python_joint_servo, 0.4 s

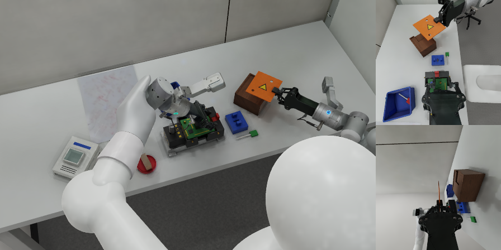R joints 36 61 -64 -74 148 25 31, 563 -243 137, 75 66 0, 0 0 -100, 2. L joints -81 20 93 -56 -47 22 -56, 542 -16 112, 5 -64 -76, -100 -7 0, 41. Camera -76 235 1119, 51 -15 -84, -28 -96 0
right.servo_j([0.626, 1.057, -1.119, -1.297, 2.589, 0.431, 0.545])
right.gripper.move(0.002)
left.servo_j([-1.421, 0.341, 1.617, -0.974, -0.818, 0.379, -0.973])
left.gripper.move(0.041)

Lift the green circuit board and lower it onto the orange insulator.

right.gripper.move(0.000)
left.servo_j([-1.425, 0.362, 1.626, -0.934, -0.806, 0.334, -1.015])
left.gripper.move(0.040)
